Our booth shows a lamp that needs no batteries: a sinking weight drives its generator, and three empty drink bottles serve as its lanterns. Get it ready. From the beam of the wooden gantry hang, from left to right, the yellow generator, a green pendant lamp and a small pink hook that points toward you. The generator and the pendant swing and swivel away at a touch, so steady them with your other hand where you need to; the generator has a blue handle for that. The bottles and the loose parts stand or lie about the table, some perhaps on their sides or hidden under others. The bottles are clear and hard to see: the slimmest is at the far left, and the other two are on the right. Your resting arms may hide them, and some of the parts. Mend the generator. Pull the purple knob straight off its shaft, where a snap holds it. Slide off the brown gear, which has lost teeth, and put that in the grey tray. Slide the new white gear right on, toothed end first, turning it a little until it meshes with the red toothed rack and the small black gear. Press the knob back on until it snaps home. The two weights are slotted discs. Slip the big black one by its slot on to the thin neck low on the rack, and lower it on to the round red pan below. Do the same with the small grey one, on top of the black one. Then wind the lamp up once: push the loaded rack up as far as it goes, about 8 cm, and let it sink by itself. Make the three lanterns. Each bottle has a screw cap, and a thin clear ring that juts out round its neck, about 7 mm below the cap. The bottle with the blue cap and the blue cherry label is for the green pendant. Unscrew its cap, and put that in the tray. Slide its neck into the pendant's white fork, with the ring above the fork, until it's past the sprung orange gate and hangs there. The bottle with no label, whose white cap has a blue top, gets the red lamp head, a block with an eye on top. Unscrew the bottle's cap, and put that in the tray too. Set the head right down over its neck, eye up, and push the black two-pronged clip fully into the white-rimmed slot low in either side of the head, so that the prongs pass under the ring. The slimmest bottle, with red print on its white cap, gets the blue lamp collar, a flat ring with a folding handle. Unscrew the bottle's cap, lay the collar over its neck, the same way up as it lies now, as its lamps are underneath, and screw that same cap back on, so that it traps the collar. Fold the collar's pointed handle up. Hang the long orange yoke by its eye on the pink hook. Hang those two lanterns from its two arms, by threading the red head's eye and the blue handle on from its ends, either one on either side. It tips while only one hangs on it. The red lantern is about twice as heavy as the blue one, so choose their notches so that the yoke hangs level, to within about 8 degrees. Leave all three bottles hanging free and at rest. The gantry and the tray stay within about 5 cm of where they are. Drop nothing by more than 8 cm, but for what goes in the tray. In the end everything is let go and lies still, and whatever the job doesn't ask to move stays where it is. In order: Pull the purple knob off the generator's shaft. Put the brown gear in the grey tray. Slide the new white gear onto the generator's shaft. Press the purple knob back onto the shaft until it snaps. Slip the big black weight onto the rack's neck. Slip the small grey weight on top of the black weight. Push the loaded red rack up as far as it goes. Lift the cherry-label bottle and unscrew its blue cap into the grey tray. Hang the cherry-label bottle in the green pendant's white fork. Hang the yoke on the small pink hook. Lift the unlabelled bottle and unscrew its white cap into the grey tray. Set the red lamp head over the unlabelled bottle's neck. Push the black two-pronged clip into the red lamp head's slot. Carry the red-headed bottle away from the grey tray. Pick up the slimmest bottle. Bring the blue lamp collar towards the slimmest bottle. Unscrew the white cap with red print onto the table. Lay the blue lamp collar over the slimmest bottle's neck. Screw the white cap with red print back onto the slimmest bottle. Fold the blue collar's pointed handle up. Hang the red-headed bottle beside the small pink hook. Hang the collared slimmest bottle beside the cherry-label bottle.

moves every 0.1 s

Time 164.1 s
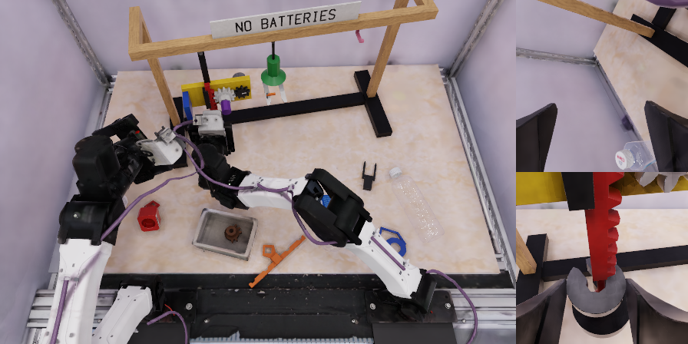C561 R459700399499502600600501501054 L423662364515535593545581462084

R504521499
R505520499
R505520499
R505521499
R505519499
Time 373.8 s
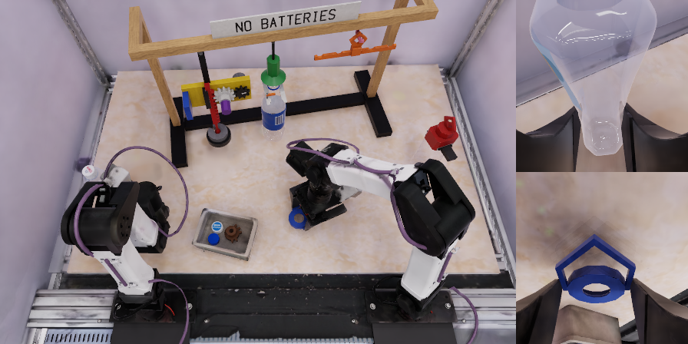C561 R516732344500600499542499409064 L386718360413507549550500587035

R495511504
R497510502
R498507502
R498504501
R498502502
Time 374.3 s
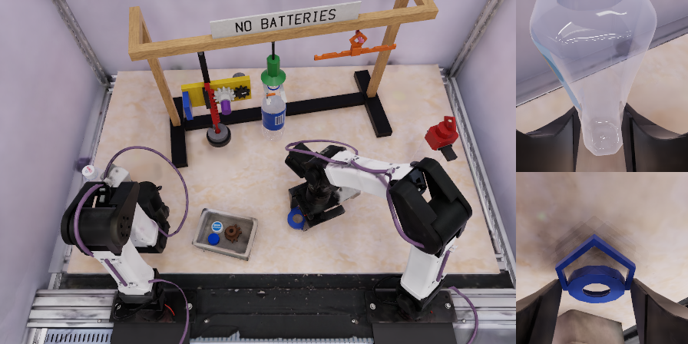C561 R515734344499600499541500409064 L386718360413507549550500587035

R498502501
R499502501
R499502501
R499501502
R499500502
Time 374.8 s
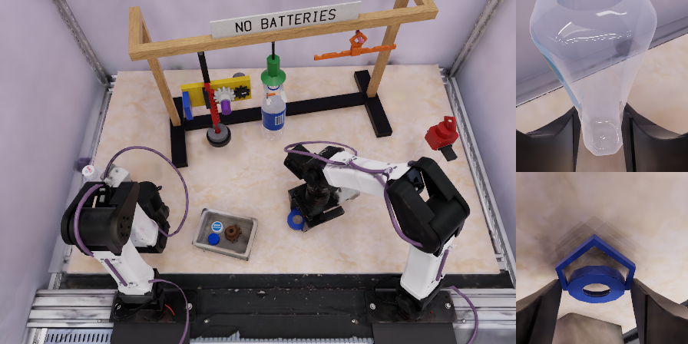C561 R515735344501600499541499409064 L386718360413507549550500587035

R498498502
R498498502
R498498502
R498498502
R498498502
R498498502
R499498502
R499499501
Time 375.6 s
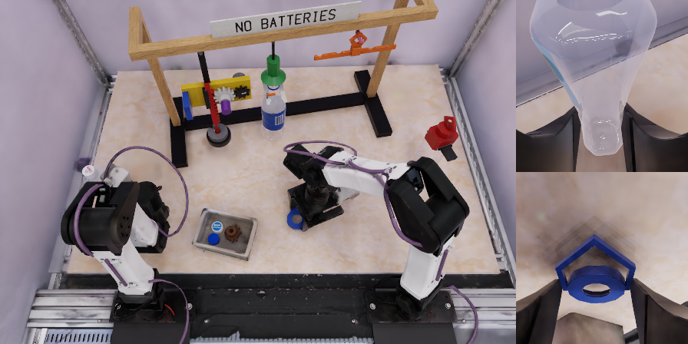C561 R515735344501600500541499409064 L386718360413507549550500587035

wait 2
R500502501
R500506501
R500506501
R500508500
R501509499
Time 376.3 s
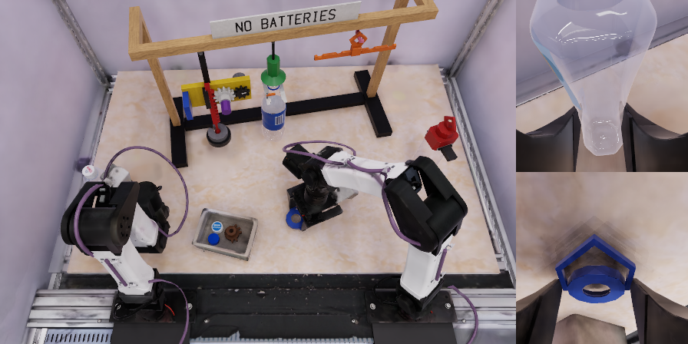C561 R514736345500600500541500409064 L386718360413507549550500587035

R502509498
R503511497
R504513496
R505513495
R506515494
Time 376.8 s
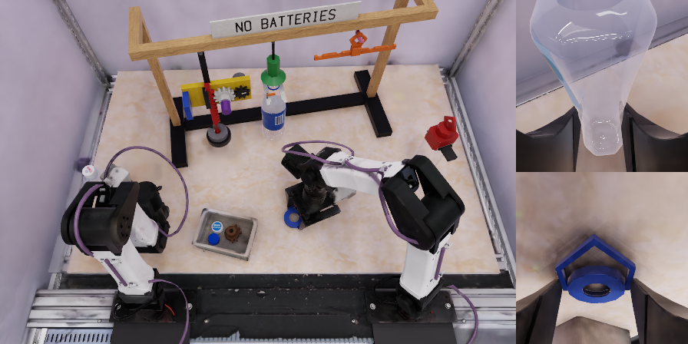C561 R513737346499600502541502409064 L386718360413507549550500587035

R507515493
R507514493
R500500500500500500490
hold
R501499500
hold
R499499501500500500519
R500500501500500500519
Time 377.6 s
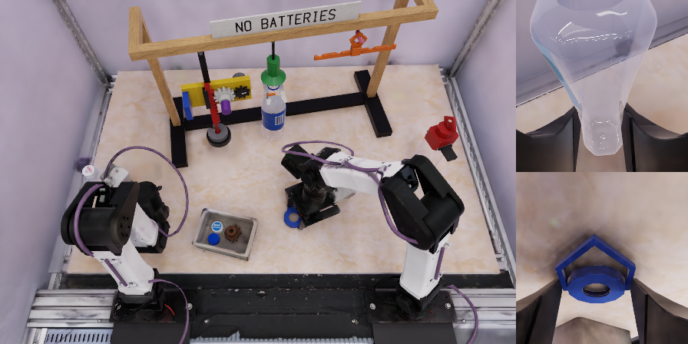C561 R513737346499600502541502409072 L386718360413507549550500587035

R500500501500500500518
R501501499
R501501499
R501501499
R501501499
R501501499
R501501499
R501501499
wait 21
R501495499 L503485501500501500490
R501489499 L506471501500502501490
